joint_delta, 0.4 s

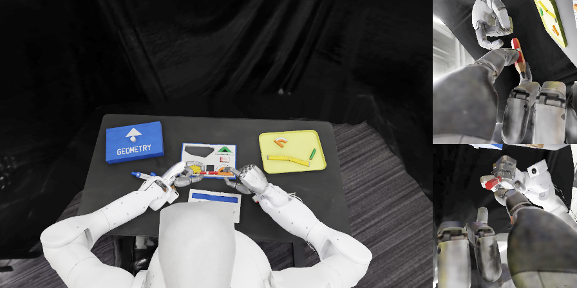R joints 32 -50 26 90 -108 -52 26, 413 -69 161, 37 86 -36, -63 -6 -77, 25, tips -44 -79 198, -42 -111 197, -22 -77 99, -3 -78 93, 16 -85 82. L joints 55 -52 1 95 -50 -19 18, 427 24 145, -3 -97 -25, 98 2 -19, 10, tips -43 83 193, -46 100 192, -28 75 100, -8 77 94, 9 86 86. Camera 78 -28 1154, 43 -1 -90, -1 -100 0

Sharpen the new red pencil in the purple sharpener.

R477516528498495505509503t500500500i500500500m500500500 L495505504497509498505491t500500500r500500500l500500500
